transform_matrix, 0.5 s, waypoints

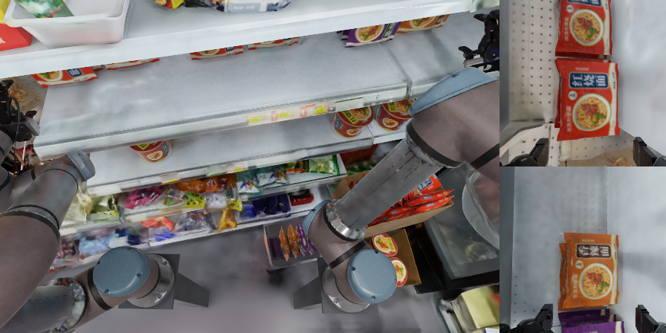R 680 -664 136, 95 20 -24, -24 -4 -97, 88. L 408 610 137, 95 21 -24, -24 -5 -97, 88. Camera -97 -25 678, 48 3 -87, 2 -100 -2
right matrix: 0.208 -0.239 0.949 0.680 -0.978 -0.043 0.203 -0.664 -0.008 -0.970 -0.243 0.136; gripper: 0.088
left matrix: 0.218 -0.237 0.947 0.408 -0.976 -0.046 0.213 0.610 -0.007 -0.970 -0.242 0.137; gripper: 0.088

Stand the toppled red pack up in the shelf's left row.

done
